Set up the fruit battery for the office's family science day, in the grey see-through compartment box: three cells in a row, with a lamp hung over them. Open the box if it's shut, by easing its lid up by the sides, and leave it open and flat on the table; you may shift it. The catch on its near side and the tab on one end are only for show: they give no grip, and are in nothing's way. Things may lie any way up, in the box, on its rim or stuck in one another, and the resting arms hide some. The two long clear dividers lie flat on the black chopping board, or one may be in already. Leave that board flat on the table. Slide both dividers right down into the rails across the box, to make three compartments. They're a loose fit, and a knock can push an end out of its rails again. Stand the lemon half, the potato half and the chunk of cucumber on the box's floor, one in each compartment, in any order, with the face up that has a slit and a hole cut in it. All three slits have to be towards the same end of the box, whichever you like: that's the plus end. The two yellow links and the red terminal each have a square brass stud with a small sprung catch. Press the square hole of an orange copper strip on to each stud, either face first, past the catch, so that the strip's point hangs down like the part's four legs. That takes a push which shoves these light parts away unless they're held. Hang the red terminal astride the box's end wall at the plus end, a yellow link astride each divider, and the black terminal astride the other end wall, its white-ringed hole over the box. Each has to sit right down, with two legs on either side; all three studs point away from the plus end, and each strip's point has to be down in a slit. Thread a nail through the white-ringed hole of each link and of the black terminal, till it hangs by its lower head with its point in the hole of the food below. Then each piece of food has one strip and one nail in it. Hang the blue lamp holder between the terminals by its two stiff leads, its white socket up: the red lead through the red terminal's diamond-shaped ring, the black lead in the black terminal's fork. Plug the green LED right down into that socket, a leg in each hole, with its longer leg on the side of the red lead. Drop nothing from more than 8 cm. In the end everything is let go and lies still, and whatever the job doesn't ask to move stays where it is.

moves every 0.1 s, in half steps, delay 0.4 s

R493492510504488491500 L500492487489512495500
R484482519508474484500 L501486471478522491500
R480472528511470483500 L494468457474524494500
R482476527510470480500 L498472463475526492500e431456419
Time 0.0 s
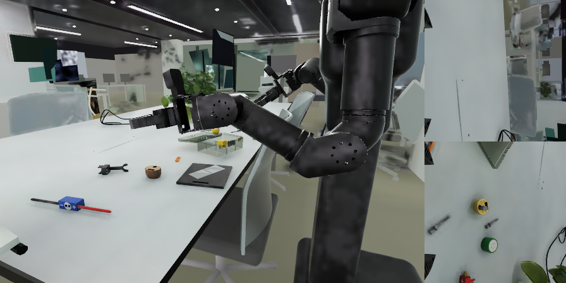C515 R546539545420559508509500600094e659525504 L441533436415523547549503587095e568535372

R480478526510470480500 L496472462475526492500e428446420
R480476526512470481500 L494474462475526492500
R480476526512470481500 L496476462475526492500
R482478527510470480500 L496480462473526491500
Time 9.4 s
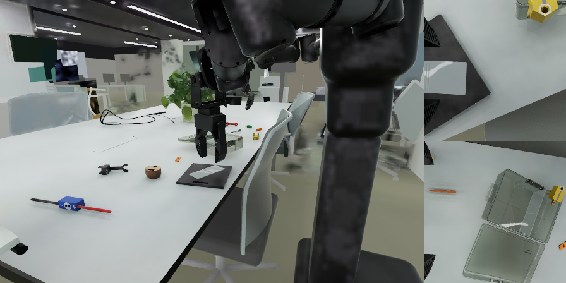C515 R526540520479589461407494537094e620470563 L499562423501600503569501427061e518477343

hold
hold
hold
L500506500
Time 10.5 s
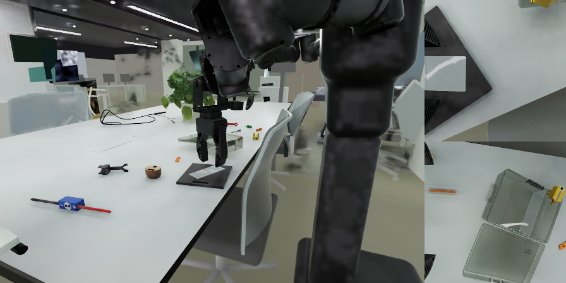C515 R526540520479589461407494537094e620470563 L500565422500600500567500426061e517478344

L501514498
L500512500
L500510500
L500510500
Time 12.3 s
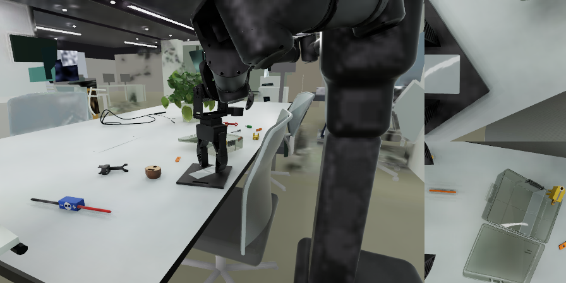C515 R526540520479589461407494537094e620470563 L500570422500600500567500426060e517480345

L500500500500500500494
L499500502500500500494
L499500502500500500494
L500500500500500500504
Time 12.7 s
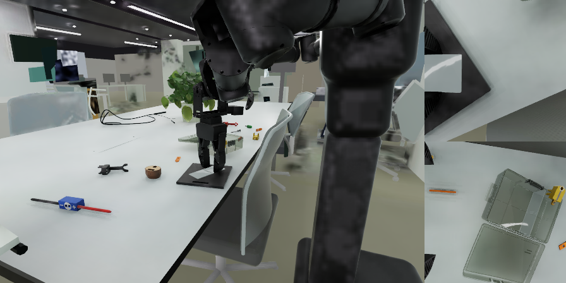C515 R526540520479589461407494537094e620470563 L500569422500600500567500426044e517479345

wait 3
R489502472504486506460 L501482503506506501500
R479504443505472513460 L502466505514512503500
R488504452503480508460 L498472504512508504500
R488506456503482508460 L502486505514512503500
R479506443505472513460 L504492511522522504500
R487504454503478508468 L501496503514514503500
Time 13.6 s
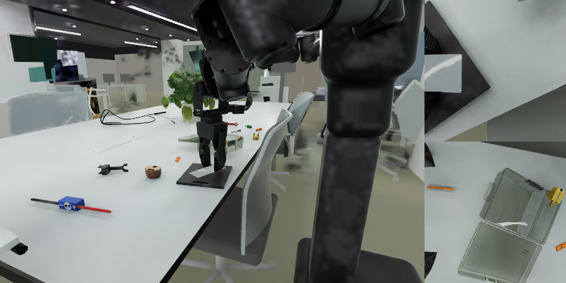C515 R524540517478589461405490531084e618470563 L500567422500600503565502424044e518478343

R490506457503480508480 L502496501517514502500
R481506444505474513492 L502492510525522503500
R486504455503480508500 L499496497514512503500
R485504457505480509500e474522489 L499496502514514503500
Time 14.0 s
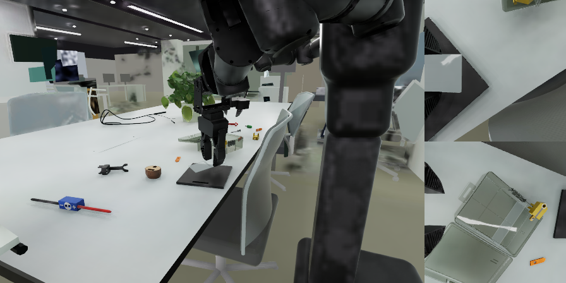C515 R520541506478589460403482514032e613473562 L500564424498599515556513418044e523476336

R477504446506474514500e463526484 L503492508522522504500
R487504454501480507500 L498496499514512503500
R486504460503480508500 L500496500516512503500
R477506446506474514500 L503494508524522505500
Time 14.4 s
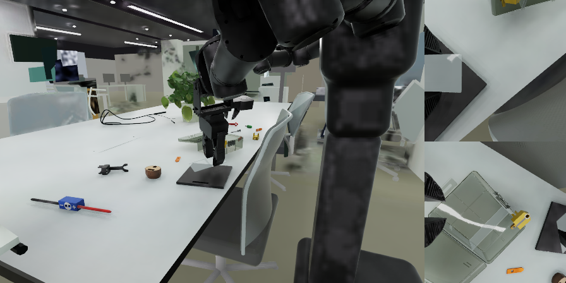C515 R518542497478588459403475498019e607475560 L501563425499596528545526414044e527474331

R486504455503480508500 L499498497514514503500
R485504459503480508500 L498498499514512503500
R477504446505474513500 L504494506523520503500
R486504455503480508500 L499500497514514503500
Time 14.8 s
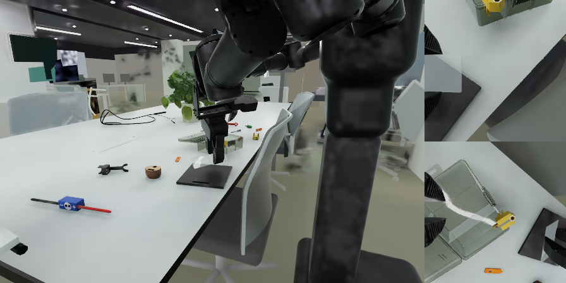C515 R514542487478588458407467481019e601478558 L502561428501591542532540414044e530473327

R484504461505482509500 L499500497514514503500
R475504447506474514500 L505494507523522503500
R485502454503480508500e469516478 L500498500514514503500
R484504461505480509500e469516476 L499498502514514503500
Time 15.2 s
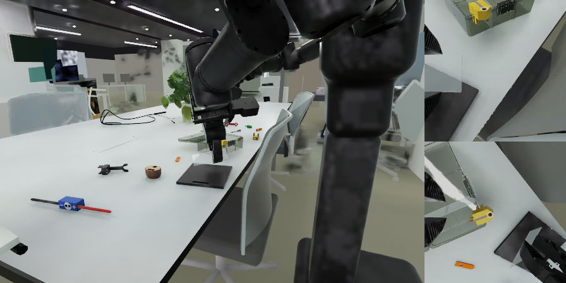C515 R511543477478587456415461465019e593480554 L502560428505584554521552417044e531473326

R478506445505474513500 L505492509522522504500
R485504457503482508500 L497498501514512503500
R484504461505482509500 L499496502514512503500
R476504446506472514500 L504492506522522504500
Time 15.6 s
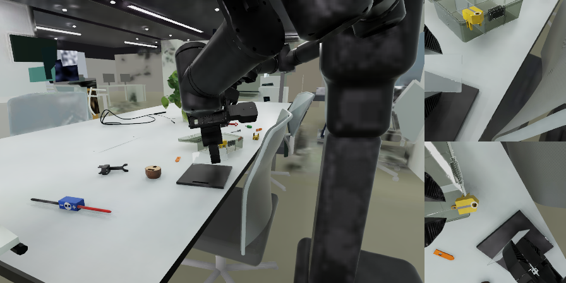C515 R507544468479587456424457451019e586482550 L503559429510577563509562422044e531473327

R484502456502480510500 L500496504514516503500
R483504467503484508500 L498498504513512502500
R481504462505480509500 L504494506519516503500
R484502456505480509500 L500496504517514502500
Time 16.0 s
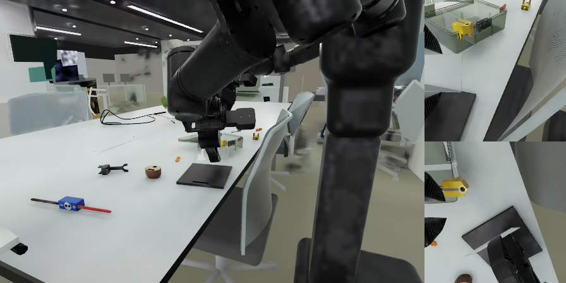C515 R504545460479587456435454440019e580484545 L504557430516569570500571430044e529474328

R487502480504490506500 L499498502508508502500
R491502482502492505500e488508483 L501498503506506501500
R490502479502490505500e486508480 L503496504509508500500
R492502476501490503500 L501498503508508502500
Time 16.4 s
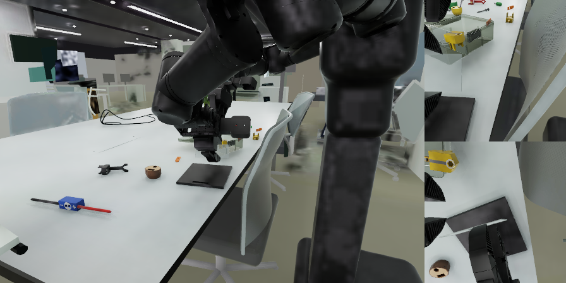C515 R501545449480587454451451428019e572483538 L505556431524559577489581442044e526476332

R490500484503492504500 L499498502506506501500
R491500487502494505500 L501498503504506500500
R495500488500494504500 L501498503504504500500
R496502489501494503500 L501498503506504501500
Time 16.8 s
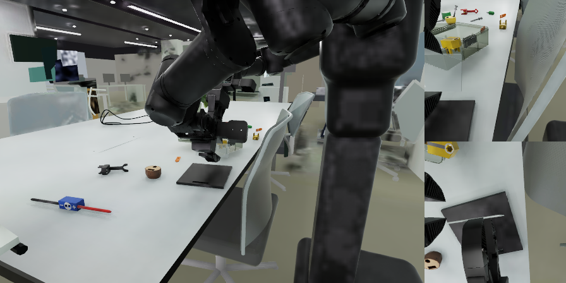C515 R499546444480587454459450424019e569484534 L505555432528555579485584447044e525477334

R494500490501494503500 L501498503506504501500
R493500488 L501498503504504500500
R494500495
hold
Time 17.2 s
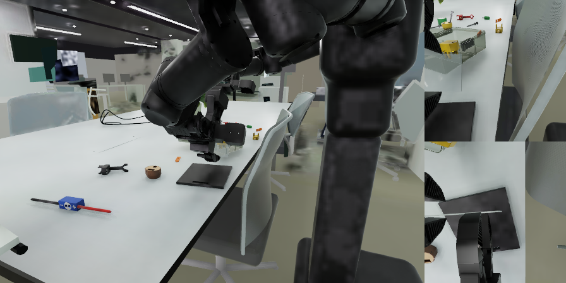C515 R498546442480586454464450421019e567484531 L505555432531552580482586451044e524477335

hold
hold
hold
hold
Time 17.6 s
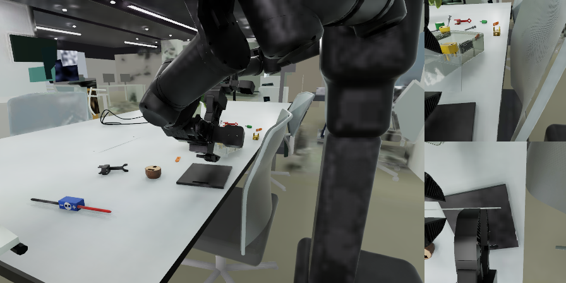C515 R497546440481586453466450421019e565483530 L505555432532550580481587454044e523478336

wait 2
R498510495502498501500
R495518491504498500500
R498520490
R498512495
R499510497
R498512495
R501514494
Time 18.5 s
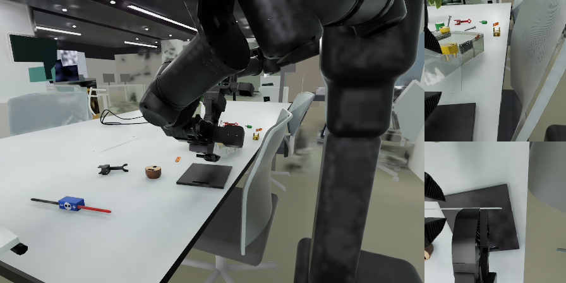C515 R496548439481587455467451419019e564484528 L505555432533550580481587454044e523478336

R501514494
R498514495
R500510496
R501506498500500500481
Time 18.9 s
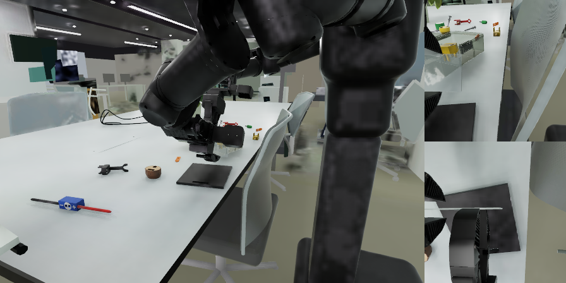C515 R496550438481587455467451419019e564484527 L505555432533550580481587454044e523478336

R503502499500500500481
R503502499500500500488
hold
hold
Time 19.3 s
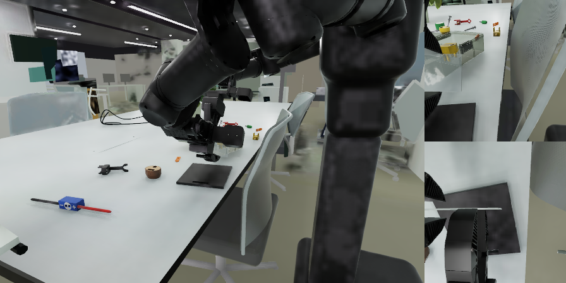C515 R495552437481587455467451419016e563485525 L505555432533550580481587454044e523478336

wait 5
L500500500500500500516
L500500500500500500516
L500500500500500500513
L500500500500500500505
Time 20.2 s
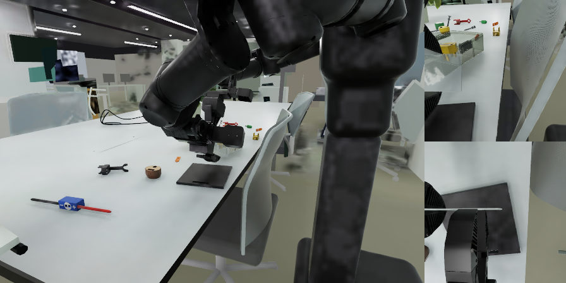C515 R496552437480587455467451419001e563485526 L505555432533550580481587454044e523478336

hold
hold
hold
hold
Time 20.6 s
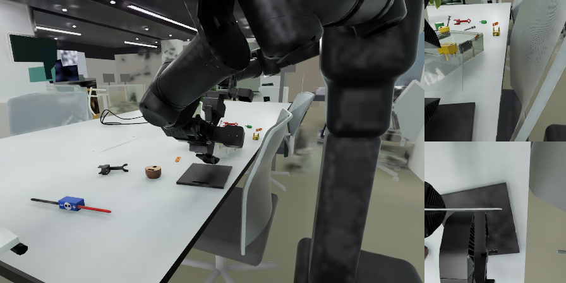C515 R496552437480587455467451419001e563485525 L505555432533550580481587454059e523478336

L489486477
L481470453
R502474514506504496500 L468482460493490496505
R506448529512508493500 L469498482488480492505
R503436526511508496500 L478504491489482490500
R508452538512510495500 L477508488487482491500
R513464555512512493500 L474508489486480488500
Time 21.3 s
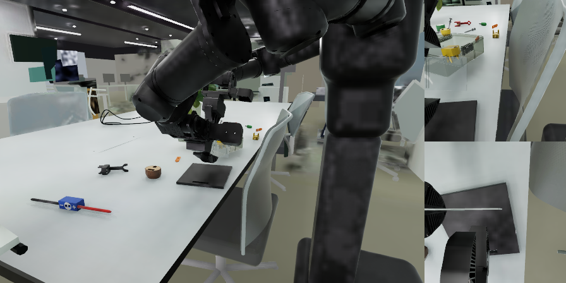C515 R496552437481587455467451419001e563485525 L504552428533549580481587454059e524476334

R510468556512510493500 L474506489487480489500
R512476557512510493500 L475508488487480491500
R514482563512512493500 L477508488487480489500
R514486563512512493500 L480506490487482489500
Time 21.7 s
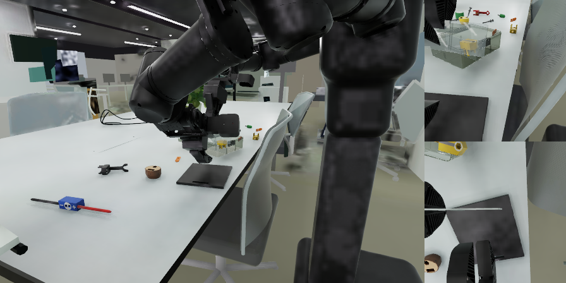C515 R498542446484593466458462418001e564480530 L498552426525555580496583444064e525475333

R514492563512510493500e518500522 L478508491487480491500
R516496566513510491500e521502521 L476506490487480489500
R516502562512512493500 L480506490487482489500
R516508559512512493500 L478506491487480489500
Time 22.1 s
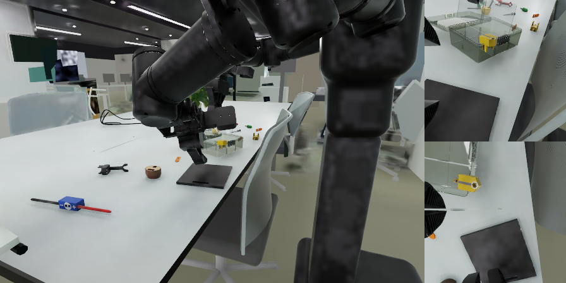C515 R501538459487596476449473418001e567476535 L492553424518561577511577437064e526475332

R516514566513510491500 L479506492487480489500
R516516563513510491500 L482506491489482490500
R512532553512512493500 L479506492487482489500
R511548546512512493500 L476506490486480488500
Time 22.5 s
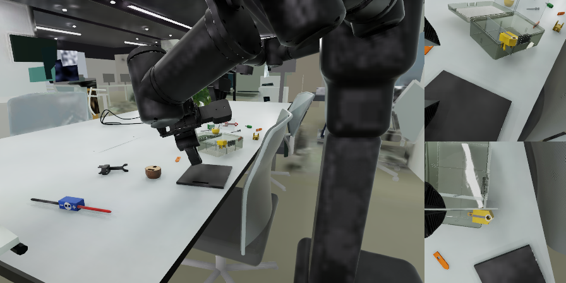C515 R504538472491599487441484421001e571475540 L487554423512567574526569433064e527474331

R514550540513510491500 L479504492489482490500
R507528521507504495500 L478506491487478489500
R500508504 L472508489482472487500
R499502497 L470506489481472484500
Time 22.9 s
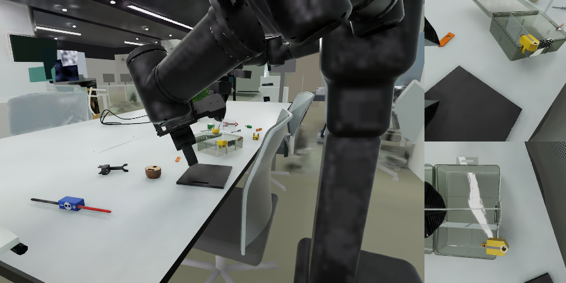C515 R507543484496600496435495424001e574475542 L482556421507573568541560432064e528473330

Re497484501 L469504491483472485500
Re496482500 L467504495483472485500
L469504496483474485500
L467504495483474485500
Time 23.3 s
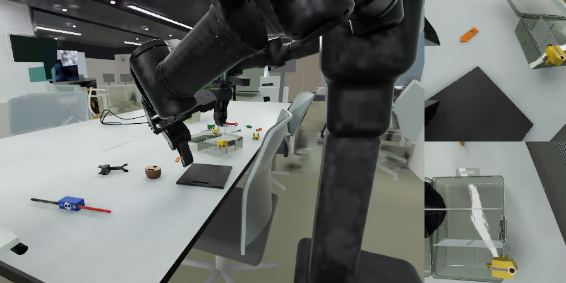C515 R508548488499600501432500426001e574476543 L476557419502580560559548435064e528473329

L468504493483472485500
L466504492482472487500
L464504491480472486500e480510528
L467502495482474487500e478512531
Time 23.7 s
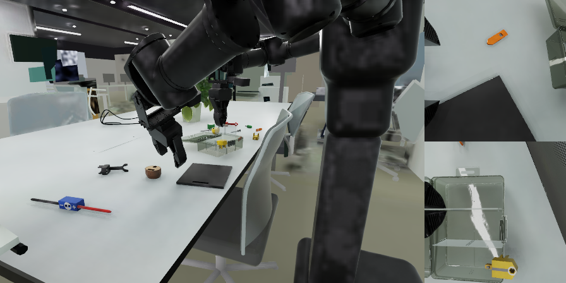C515 R508548488499600501432500426001e574474543 L470559417501586551574533442064e526472331

L474504498487478489500
Re497486501 L480504495491482491500
Re497486501 L487500496496490496500
L488500496496492496500
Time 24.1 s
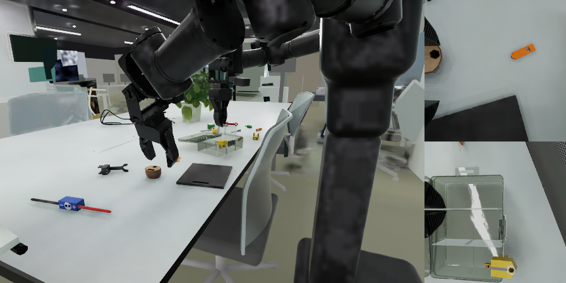C515 R508548488499600501432500426001e573474543 L462560415502593537589515458064e521473337

L488502496494490495500
L487502498494490495500
L488500496494490495500
L487500496494490495500
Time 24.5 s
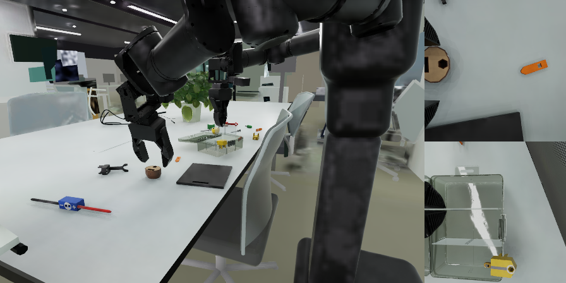C515 R508548488499600501432500426001e573472543 L459561414503595531594508467064e518473341

L488502496494492495500
L494502499496496498500
hold
hold
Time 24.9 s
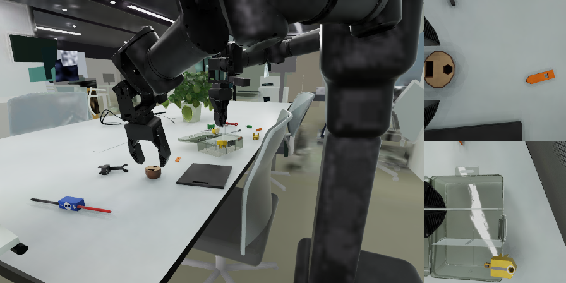C515 R508548488499600501432500426001e573472543 L457562413505596527596503474064e516474345

hold
R499502502
R496506503500502500500
R496510503
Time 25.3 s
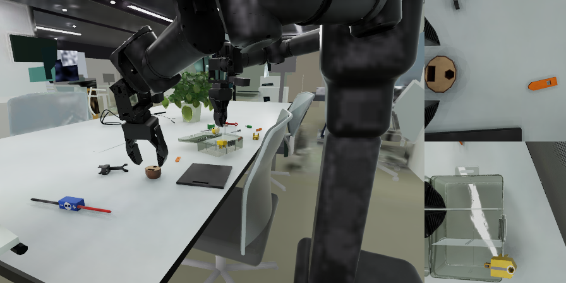C515 R508548488499600501432500426001e573472543 L455562413505597525597501476064e515474347

R498512504
R501514503
R499516502
R500512500
R502512501
R501514503
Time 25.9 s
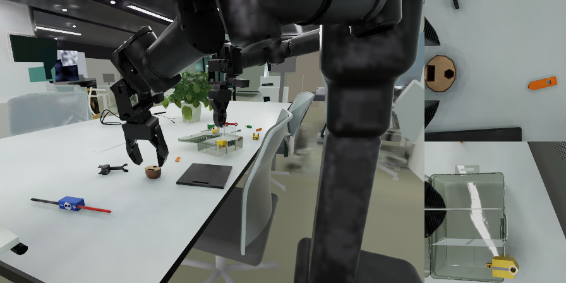C515 R508549488499600501432500427001e573473542 L455562413505597525597501476064e515474347

R501516503
R501510503
R500510500
R500512500
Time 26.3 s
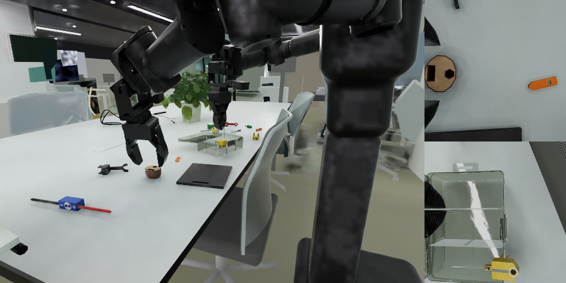C515 R508551488499600501432500427001e573474542 L455562413505597525597501476064e515474347

R502514501
R501510503
R501508503
R500508500
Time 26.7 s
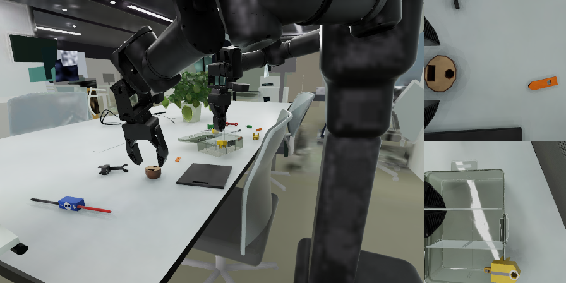C515 R508553488499600501432500427001e573474542 L455562413505597525597501476064e515474347

R502508501
R502512501
R501516503
R500500500
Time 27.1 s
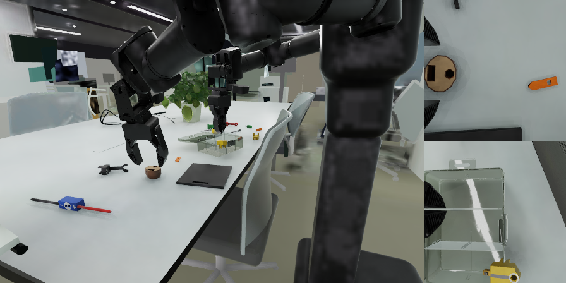C515 R508555488499600501432500427001e573475541 L455562413505597525597501476064e515474347

R500500500
hold
hold
hold
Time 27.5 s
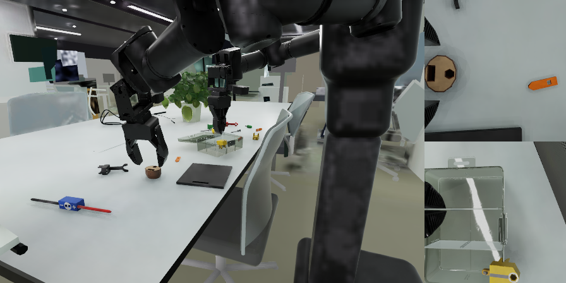C515 R507555488499600501432499427001e572475541 L455562413505597525597501476064e515474347

hold
R503500504
R504500504
R503502504
R501504503
R501506503
R502506501
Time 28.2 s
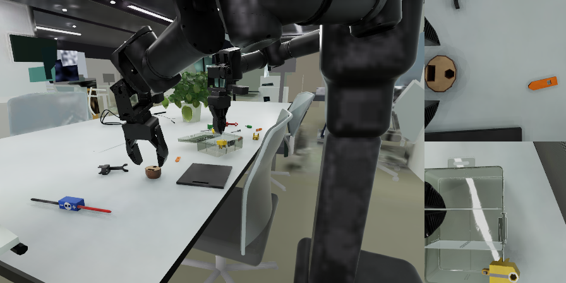C515 R507555488499600501432500427001e572475541 L455562413505597525597501476064e515474347

R502508501
R500512500
R499512502
R500512500
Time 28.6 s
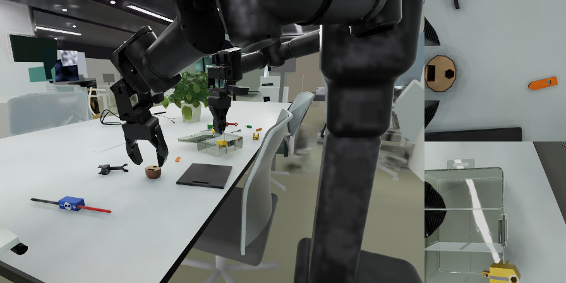C515 R508556488499600501432500427001e573476541 L455562413505597525597501476064e515474347

R500512500
R500512500
R502512501
R500514500
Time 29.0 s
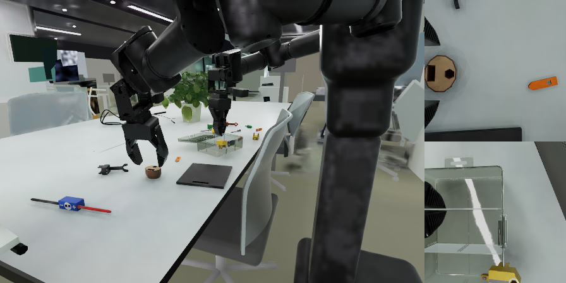C515 R508558488499600501432500427001e572476541 L455562413505597525597501476064e515474347

R500514500
R500508500
hold
hold
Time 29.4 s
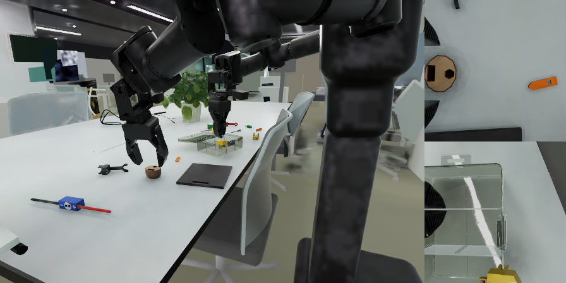C515 R508560488499600501432500427001e572477541 L455562413505597525597501476064e515474347

hold
R502502501499498502514
R502502501499498502509
R502500501500500500507
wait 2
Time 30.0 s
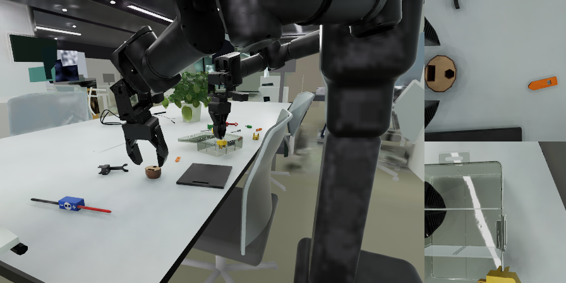C515 R507561488499600501432500427002e572478540 L455562413505597525597501476064e515474347

hold
R500472500
R500448500
R496458500
R497484501
hold
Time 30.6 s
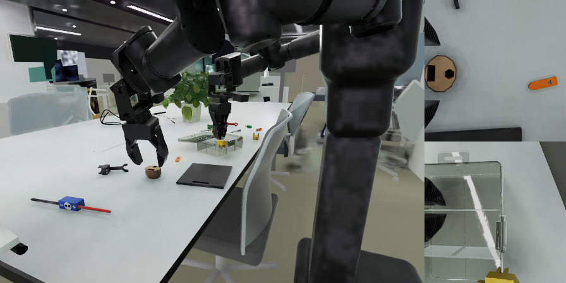C515 R508561488499600501432500426009e573478541 L455562413505597525597501476064e515474347

hold
hold
hold
hold
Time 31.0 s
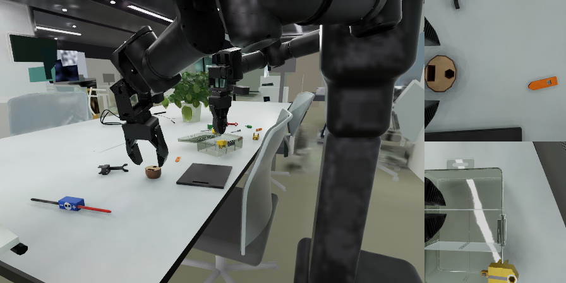C515 R508555488498600501432499426009e573475542 L455562413505597525597501476064e515474347

L502508501501502498500
L501516503501504498500
L503520504500506500500
L503514504
L503512504
L500514504498504499500
L502516505498506499500
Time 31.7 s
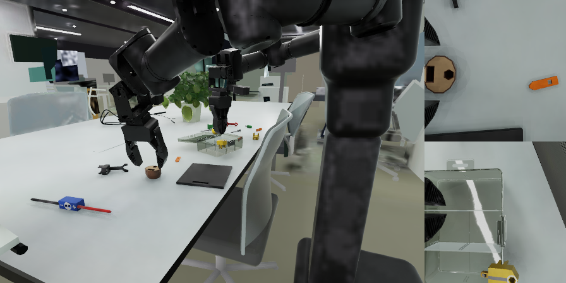C515 R508555488499600501432499426009e573475542 L455563413506596526597501475064e515474347

L503516504500506500500
L504512502
L502506501500500500472
L499502502500500500472
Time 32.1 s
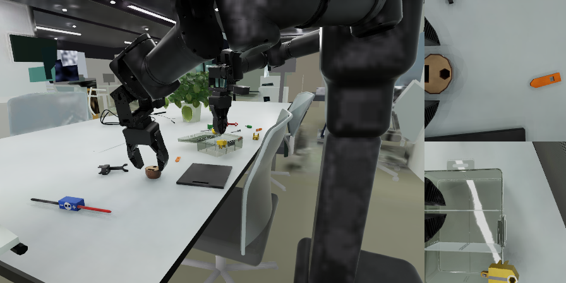C515 R508555488498600501432499426009e573475542 L455566414507597525596501472064e514475348

L501502503501500498479
L501502503501500498489
L501502503500500500489
L501502503500502500489
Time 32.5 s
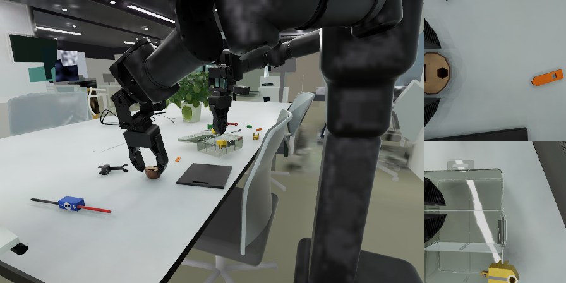C515 R508555488498600501432499426009e573475542 L456567414507597525596501471053e514476349

hold
hold
hold
hold
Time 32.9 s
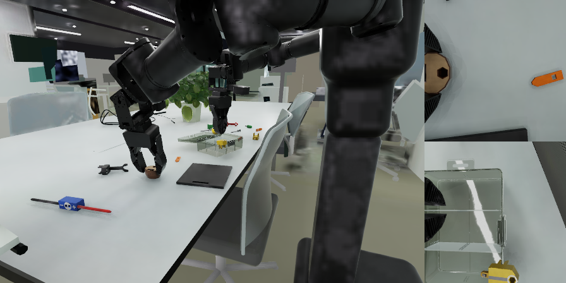C515 R508555488498600501432499426009e573475542 L456567414507596525596501471048e514476349

R514494527 L511480510
R527490554 L517456520498504499490
R529488559 L515444523
R528488552 L521452535502506501490
R528488552 L533462545502508501490
